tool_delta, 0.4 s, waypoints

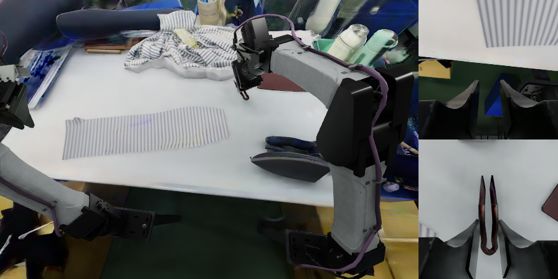R 99 500 444, -21 84 50, 94 2 35, 24. L -564 394 248, 1 100 -1, 100 -1 10, 27. Camera 548, -5 91 42, 100 5 0

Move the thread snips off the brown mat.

R485494523498497499476 L500500500500500500501
